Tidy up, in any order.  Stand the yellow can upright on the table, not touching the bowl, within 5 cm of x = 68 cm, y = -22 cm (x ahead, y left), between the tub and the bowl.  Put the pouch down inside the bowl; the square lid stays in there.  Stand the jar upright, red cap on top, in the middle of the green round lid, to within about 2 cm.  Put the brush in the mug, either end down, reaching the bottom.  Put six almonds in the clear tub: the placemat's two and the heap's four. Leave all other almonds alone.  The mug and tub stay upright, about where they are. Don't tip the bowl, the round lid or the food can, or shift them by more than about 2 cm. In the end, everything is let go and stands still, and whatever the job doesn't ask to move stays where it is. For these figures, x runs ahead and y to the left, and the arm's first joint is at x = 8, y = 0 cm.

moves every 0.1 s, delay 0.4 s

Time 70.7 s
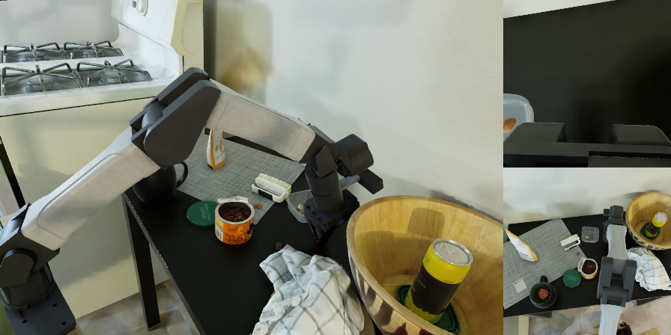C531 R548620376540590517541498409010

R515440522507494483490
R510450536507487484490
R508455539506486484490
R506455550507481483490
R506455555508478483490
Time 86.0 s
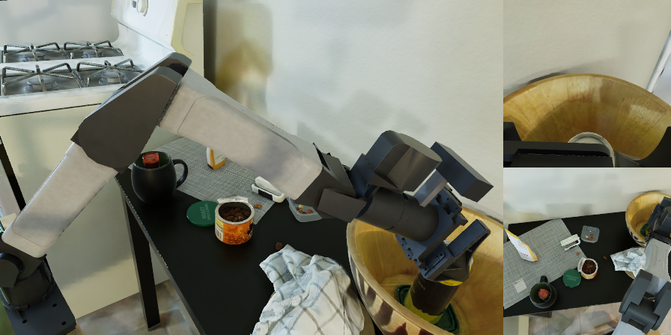C531 R582584331593537500500499400054

R508407500500500479490
R512407499500501476490
R514406500500500475490
R514406500500500475490
R515407499500501475490
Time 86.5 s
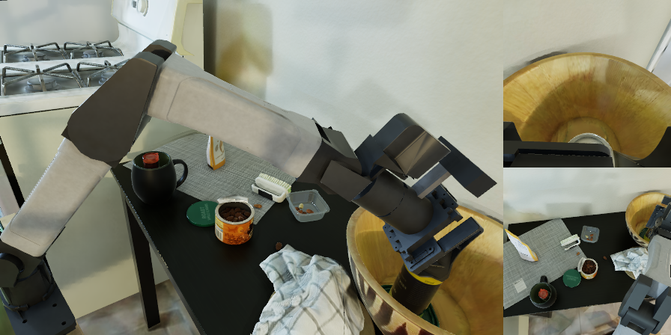C531 R575585331586550500500499400054

R515409499500501475490
R516413499500501475490
R516423499500500477490
R508417500500500480490
R501416506500500485490
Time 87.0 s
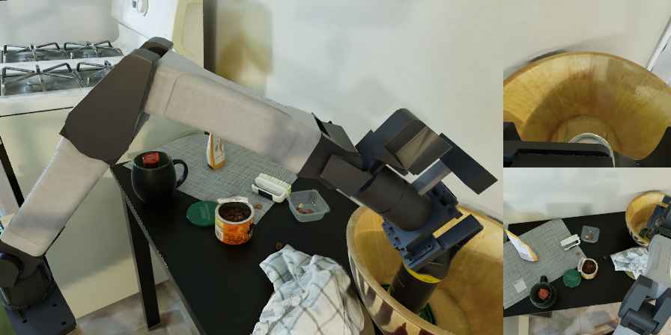C531 R575581331587550499500499400054

R494417511500500490490
R491440525500497494490
R491468539501493497490
R493496547501490501490
R499516551500489504490
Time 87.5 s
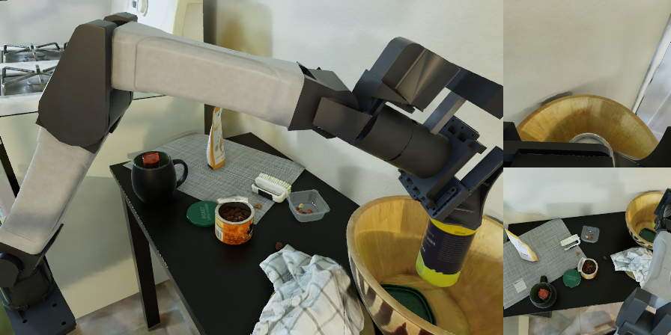C531 R575552331594534498499499400054

R503521550500490504490
R506517550500490502490
R509514550501491500490
R511516551501491500490
R512523551501491501490
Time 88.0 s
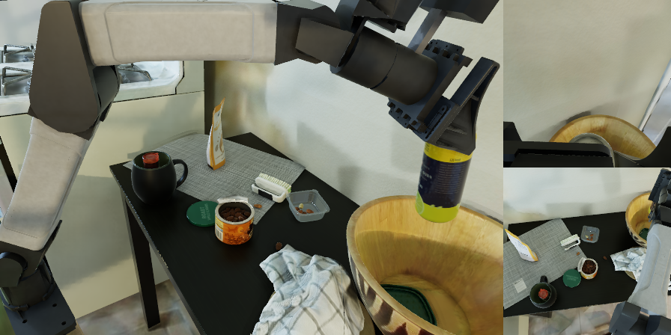C531 R570539346595531507507498400054

R513531552500491502490
R513536552500491503490
R512536552500491503490
R512538551500491502490
R511538551500491501490
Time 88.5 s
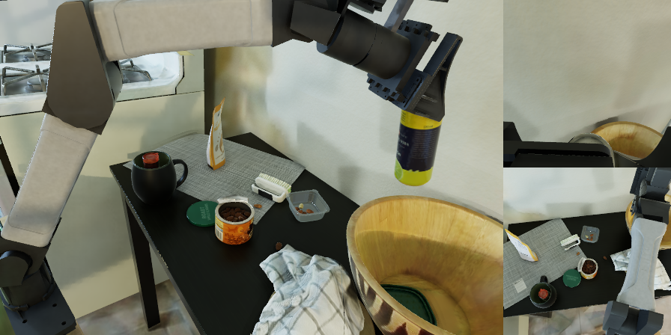C531 R569536364594529518519498402054

R512539550501491501490
R514545546501491500490
R515550541501491498490
R515552537502492497490
R515560530502494498490
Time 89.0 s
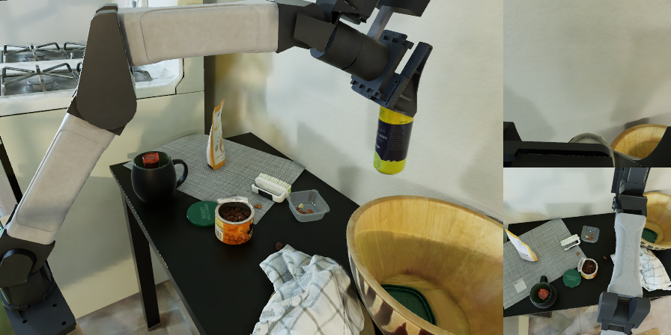C531 R568543381590533528530498405054

R515563525501496498490
R515565522502497497490
R515567518502497497490
R514568515502498497490
R513564513502498496490
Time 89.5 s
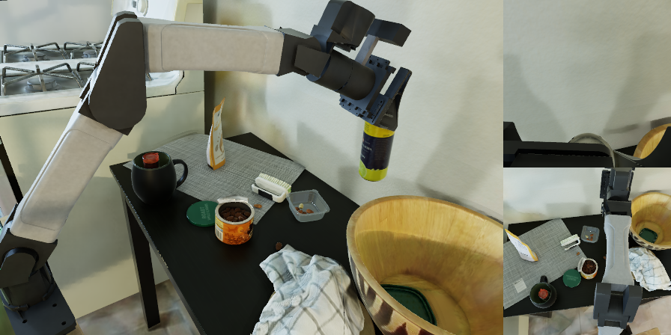C531 R569556391588534533536499407054

R512549512502498496490
R511542512502498496490
R510537512502498495490
R509533511502498495490
R507538510502498497490
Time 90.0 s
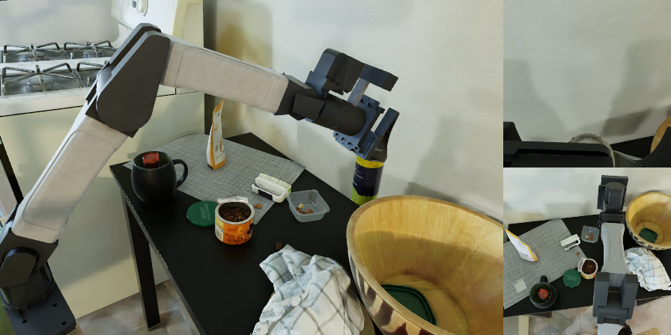C531 R570575392587536534537499407054

R505542510
R504544509
R504543509
R504540509
R503535509
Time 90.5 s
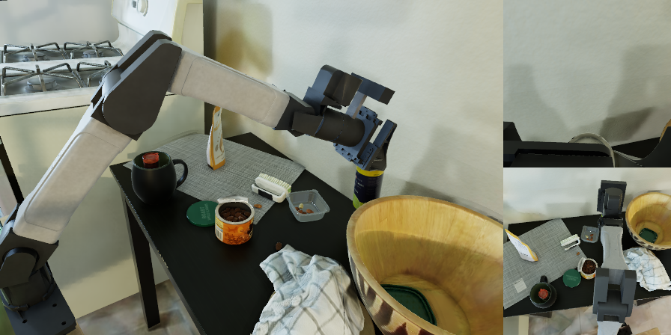C531 R572578393588532534537499407054

R503532508
R502530508
R502529508
R502534508
R502537508
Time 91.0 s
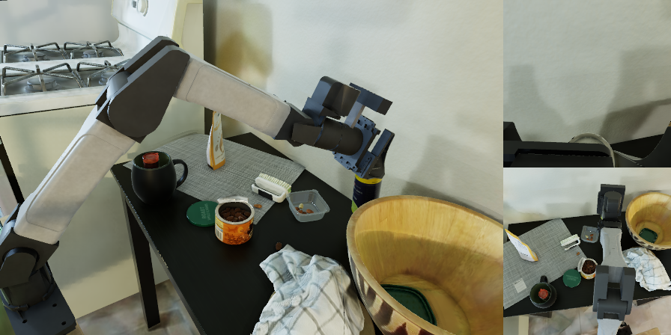C531 R572582393588532534537499407054

R501537507
R501530507
R502520507
R503512507502498497490
R503510507502498497521
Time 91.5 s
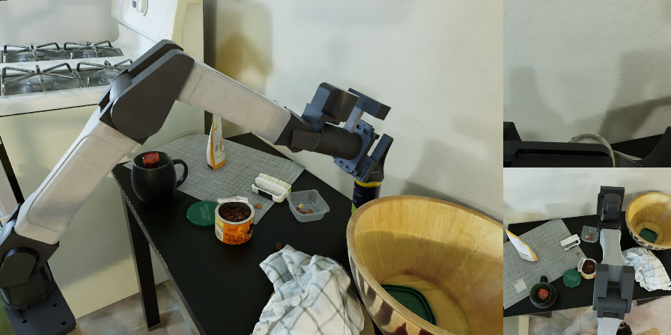C531 R572587393588533534537499407054

R503511507501498497521
R502512507501498498521
R498519504
R495528500497499506500
R493532497496500508500
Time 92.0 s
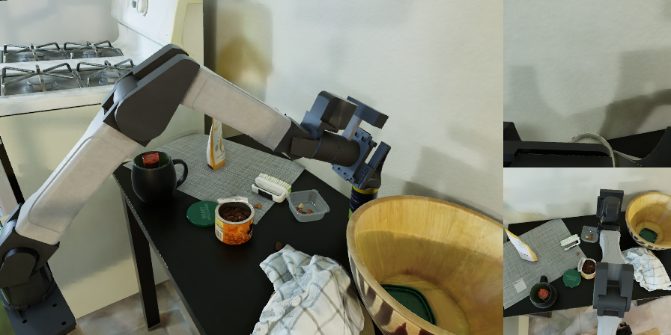C531 R573586394589529535537499407071

R494527496496500508500
R494517496497500506500
R496507497498500503500
R498500498
R499498498
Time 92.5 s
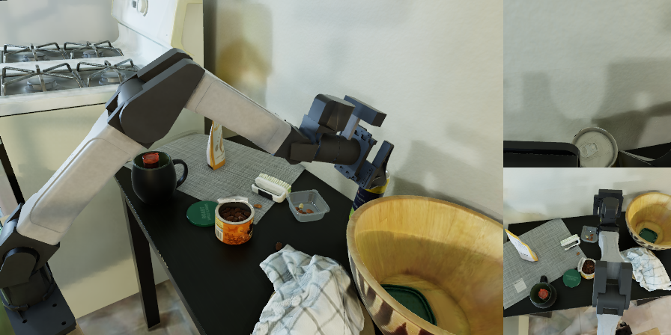C531 R574589396589528537538499408075

R500496499
R501495499
R501495499
R501494500
R501494500
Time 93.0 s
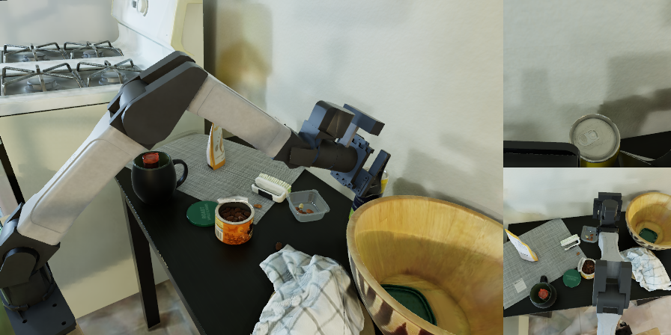C531 R572592395588531536539499408075

R501494500
R501495500
R501495500
R501495500
R492483494
R483471488
R469455481
R462439478
R459442484500498498500
R460455488498495499500
R465477492497494502500
